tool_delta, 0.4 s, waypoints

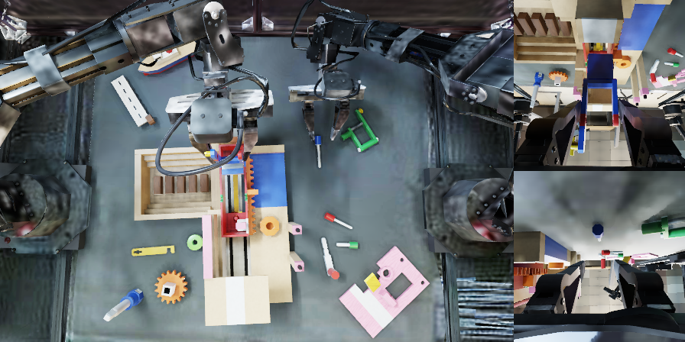R 144 639 163, 3 49 -87, 100 -2 2, 36. L -47 495 85, 4 71 -70, 100 0 6, 44. Camera 699, 0 99 12, 100 0 0

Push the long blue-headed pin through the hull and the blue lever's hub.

R513500507499501499499 L500500501500500500456
